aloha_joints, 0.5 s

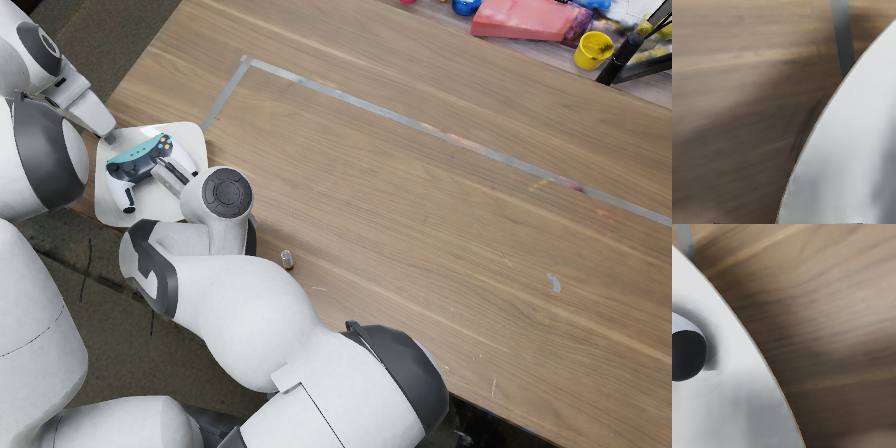R joints 60 47 1 -95 37 168 84, 392 389 77, 11 47 -88, -21 -85 -48, 33. L joints 37 40 9 -96 -22 109 116, 447 625 81, -11 -47 -88, -21 -85 48, 35. Camera 139 -5 1010, 33 15 -93, 42 -91 0
[0.641, 0.704, 0.156, -1.684, -0.378, 1.910, 2.020, 0.44, 1.048, 0.825, 0.009, -1.660, 0.644, 2.932, 1.469, 0.42]

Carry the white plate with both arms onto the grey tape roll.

[0.671, 0.686, 0.175, -1.522, -0.348, 1.728, 1.995, 0.44, 1.045, 0.598, -0.009, -1.863, 0.643, 2.900, 1.465, 0.43]
